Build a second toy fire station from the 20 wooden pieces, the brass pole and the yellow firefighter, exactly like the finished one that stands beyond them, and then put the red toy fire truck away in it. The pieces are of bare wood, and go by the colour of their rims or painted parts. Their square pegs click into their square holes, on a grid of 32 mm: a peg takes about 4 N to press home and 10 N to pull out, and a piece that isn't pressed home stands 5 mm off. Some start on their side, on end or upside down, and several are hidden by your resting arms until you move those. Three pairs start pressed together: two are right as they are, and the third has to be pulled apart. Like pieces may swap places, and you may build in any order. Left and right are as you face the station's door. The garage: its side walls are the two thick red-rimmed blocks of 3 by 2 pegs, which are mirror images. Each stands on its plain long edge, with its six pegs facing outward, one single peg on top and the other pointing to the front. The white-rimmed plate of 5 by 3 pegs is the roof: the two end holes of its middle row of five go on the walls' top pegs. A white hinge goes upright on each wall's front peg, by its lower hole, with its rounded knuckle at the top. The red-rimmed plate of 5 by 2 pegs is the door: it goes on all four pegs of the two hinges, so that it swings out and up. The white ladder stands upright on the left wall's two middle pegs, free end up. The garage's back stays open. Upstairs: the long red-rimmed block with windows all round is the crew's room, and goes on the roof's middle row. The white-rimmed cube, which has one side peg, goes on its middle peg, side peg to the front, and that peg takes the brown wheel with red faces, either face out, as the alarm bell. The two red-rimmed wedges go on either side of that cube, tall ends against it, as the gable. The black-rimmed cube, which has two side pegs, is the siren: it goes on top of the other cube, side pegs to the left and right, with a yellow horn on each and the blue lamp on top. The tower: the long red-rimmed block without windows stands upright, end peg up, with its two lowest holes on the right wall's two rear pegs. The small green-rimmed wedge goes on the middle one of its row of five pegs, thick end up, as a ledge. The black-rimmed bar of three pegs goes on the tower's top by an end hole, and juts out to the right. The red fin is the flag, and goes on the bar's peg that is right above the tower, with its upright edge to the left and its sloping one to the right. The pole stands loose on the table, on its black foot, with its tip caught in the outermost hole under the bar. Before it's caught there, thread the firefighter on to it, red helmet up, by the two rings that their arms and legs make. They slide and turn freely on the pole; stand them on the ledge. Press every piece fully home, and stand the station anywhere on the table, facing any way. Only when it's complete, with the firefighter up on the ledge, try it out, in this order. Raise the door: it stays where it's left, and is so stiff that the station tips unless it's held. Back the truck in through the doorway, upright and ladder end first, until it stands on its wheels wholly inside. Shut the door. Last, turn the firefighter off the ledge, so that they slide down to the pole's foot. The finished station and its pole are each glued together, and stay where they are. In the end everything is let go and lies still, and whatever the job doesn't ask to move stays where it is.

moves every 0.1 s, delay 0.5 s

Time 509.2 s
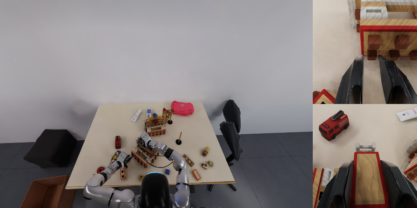C546 R474715363433552552561499579031e538690313 L455739342554549569579500439018e424684281

R499503500
R500504500
R500503500
R501503500
R501503499
R500503499
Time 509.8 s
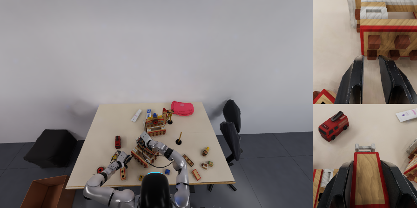C546 R474714363433552553561499579031e538690313 L455739342554549569579500439018e424684281

R500502499
R501502500
R501502500
R501502500
R501502500
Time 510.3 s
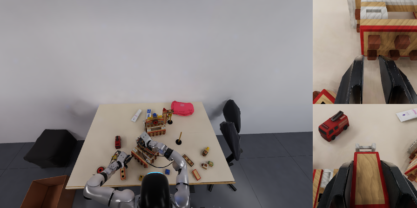C546 R473715363432552552561500579031e538691313 L455739342554549569579500439018e424684281

R501502500
R501502500
R501502500
R501502500
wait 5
R500502500500500501490
R500504500
R501505500
R501506499499500499490
R501508499
R500508499
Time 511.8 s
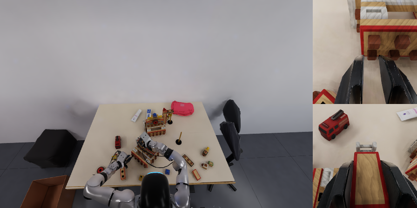C546 R473716363432552552561500579031e538691313 L455739342554549569579500439018e424684281

R500506499
R501504499
R500504499
R500504499
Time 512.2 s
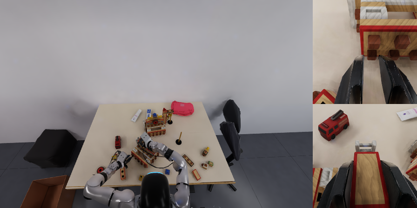C546 R474717363432551553561500579031e539692313 L455739342554549569579500439018e424684281

R500504499
R500504499
R501504499
R500504499
R500504499
R501504499
R500504499
R500503499
R500503499
R501508498498500499490
R502513497497500498490
R503517497496500497490
R504520496496500495490
R505524494495500494490
R506527494494500494490
R506529493493500494490
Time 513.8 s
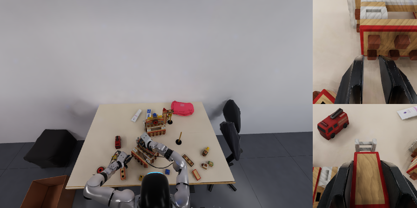C546 R474717363432551552561500579031e538692313 L455739342554549569579500439018e424684281

R507531493492500493490
R507528493493501494490
R508528493493501493490
R505516495496500496490
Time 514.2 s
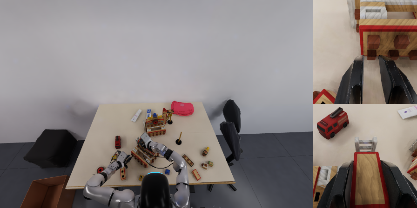C546 R473718363432551552561500579031e538693313 L455739342554549569579500439018e424684281

R502506497498500499490
R500501497499500500490
R500498498500500500490
hold
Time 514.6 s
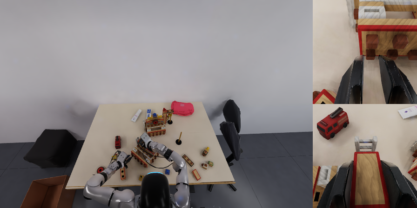C546 R473719363432551552561501579031e538693313 L455739342554549569579500439018e424684281

R501501499
hold
R501501499
R501501499
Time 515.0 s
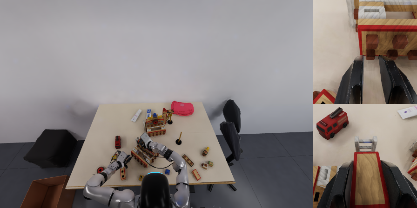C546 R473719363432551553561500579031e538693313 L455739342554549569579500439018e424684281

R501501499
hold
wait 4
R501506498499500499490
R502510497498500498490
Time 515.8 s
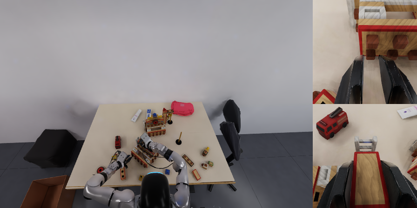C546 R473719363432551553561500579031e538693313 L455739342554549569579500439018e424684281

R503514497497500497490
R504518496495500496490
R505522495494501495490
R506526494494501494490
R507530493493501493490
R507533492492501493490
R507531492492501493490
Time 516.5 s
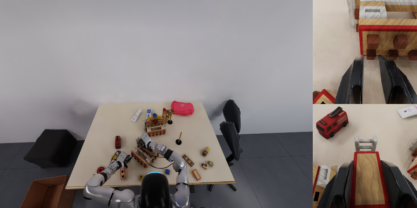C546 R474719363432551553561500579031e538693313 L455739342554549569579500439018e424684281

R508531492492501493490
R505519495495501496490
R501506498498500499490
R500502498499500500490
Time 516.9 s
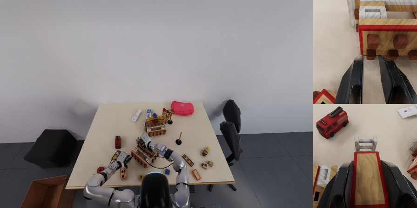C546 R473719363432551552561500579031e538693313 L455739342554549569579500439018e424684281

R499498499500500501490
hold
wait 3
R499501499500500500521
R499501499500500500521
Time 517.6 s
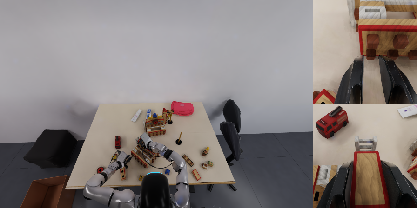C546 R473719363432552552561500579031e538693313 L455739342554549569579500439018e424684281

R499500500500500501517
R498496501
R498496501
R498496502
R498496502
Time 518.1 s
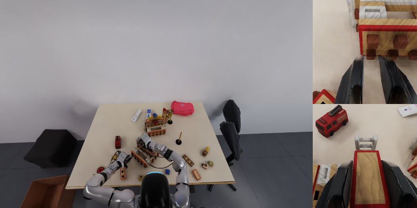C546 R474719363433552552561500579033e538693313 L455739342554549569579500439018e424684281

R501494499
R504491497
R507488494
R508486492
R509485489
R510483487
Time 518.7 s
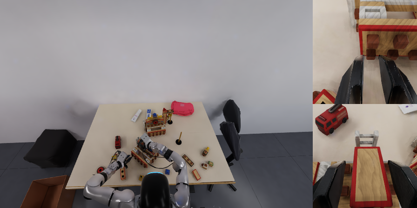C546 R474720363433554552561501579050e539693313 L455739342554549569579500439018e424684281

R516476486500502504500
R521469485498503507500
R530473492496509511506
R531480496495511514506
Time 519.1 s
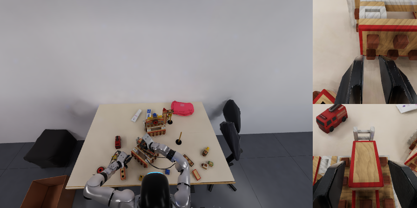C546 R477719361433554552562500579050e542693312 L455739342554549569579500439018e424684281

R520487500497509511500
R521490503498510509500
R526495505498513509500
R528497507498513508500e513515488
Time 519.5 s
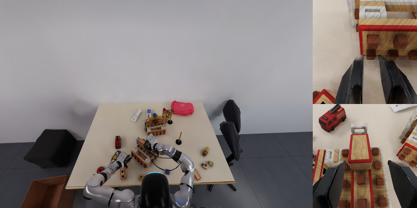C546 R485713357434553553564502577050e550691310 L455739342554549569579500439018e424684281

R527498505499512508507e511517488
R532500505499514506507
R536500506500515504500
R534501503499514504500
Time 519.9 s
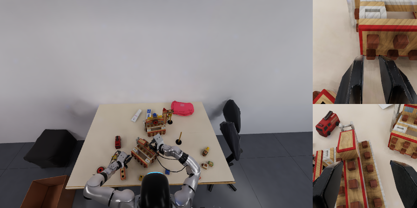C546 R495710356436550558572514568056e558693306 L455739342554549569579500439018e424684281

R534503501499514504500
R537505500498515504500e512511481
R537505498499515503506e511512480
R537505496499514502506
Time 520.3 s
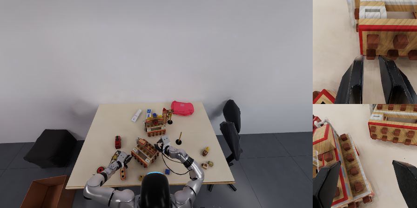C546 R508714357445550566582522552062e565699300 L455739342554549569579500439018e424684281

R538505495499514501500
R525500499500510502500
R524500497500510501500
R529503493499511500500e506507483
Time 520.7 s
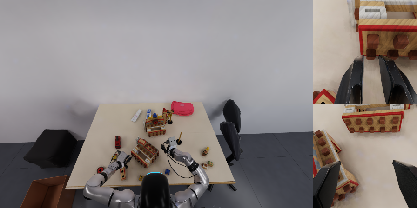C546 R521718357455552573590526536063e570701294 L455739342554549569579500439018e424684281

R537508490498514499500e507508477
R525501495500509500500
R526500494501509499500
R531504490500511498500
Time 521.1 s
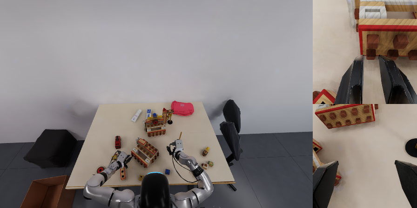C546 R533721354466555576594526523067e574703287 L455739342554549569579500439018e424684281

R536508486498513498500
R524500493501509499500e501506486
R524499492501509499500e500508486
R529503487499510498500
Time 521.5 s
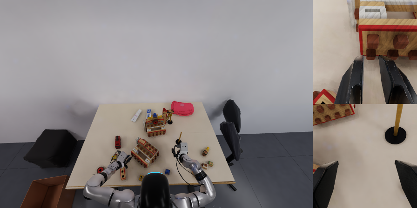C546 R542725351475559577596526511067e576704281 L455739342554549569579500439018e424684281

R539507482497513495500
R526501490500509497500
R525501489500509497500
R529503485499510496500e498506483
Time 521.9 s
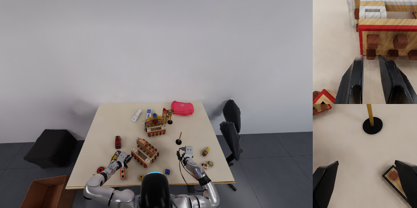C546 R552728346486562577597524499067e578704274 L455739342554549569579500439018e424684281

R536506480498512495500e498507479
R526501488500509496500
R527502486499509495500
R529505482498510495500
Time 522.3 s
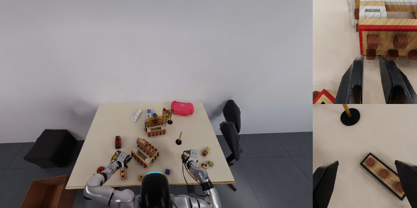C546 R562731341496566575597520487067e579705267 L455739342554549569579500439018e424684281

R536509476496512495500
R525503485499508496500
R523504487499508496500e495507490
R523507486499508496500e494509490
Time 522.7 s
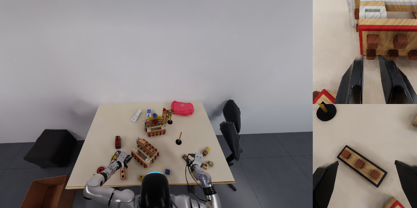C546 R571734335507568573596516476067e578706261 L455739342554549569579500439018e424684281

R525509483497508495500
R524507485497507495500
R518505490498506497500
R515506493499505498500
